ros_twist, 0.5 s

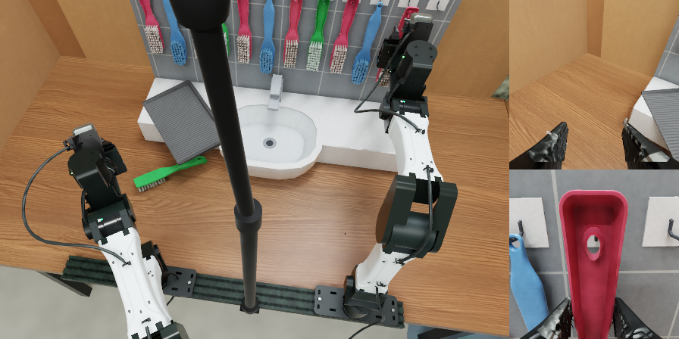R 545 -278 398, 100 -4 2, -4 -100 -1, 26. L 213 395 285, 79 55 -26, 57 -82 0, 45. Camera -210 -34 981, 51 7 -86, 13 -99 0

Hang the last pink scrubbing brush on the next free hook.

right_twist: {linear: {x: 0.024, y: -0.003, z: -0.003}, angular: {x: 0.07, y: -0.01, z: 0.00}}
right_gripper: {position: 0.021}
left_twist: {linear: {x: 0.000, y: 0.000, z: 0.000}, angular: {x: 0.00, y: 0.00, z: 0.00}}
left_gripper: {position: 0.046}
